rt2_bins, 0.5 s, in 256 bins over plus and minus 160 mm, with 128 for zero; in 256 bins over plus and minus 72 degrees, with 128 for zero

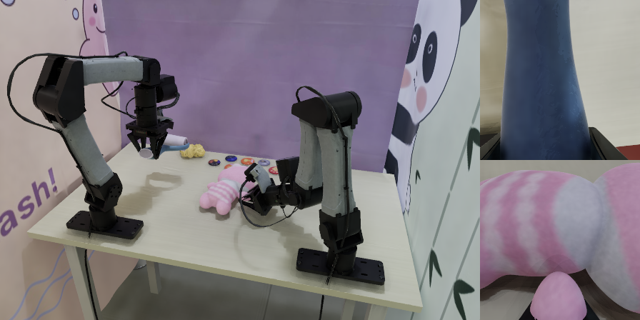R 200 -31 32, 28 86 -42, 96 -26 9, 18. L 169 245 163, -10 0 -100, -10 -100 1, 44. Camera -698 -236 666, 85 21 -48, 24 -97 1

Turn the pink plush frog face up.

0 131 131 142 128 132 132 224 128 128 128 128 128 128 159
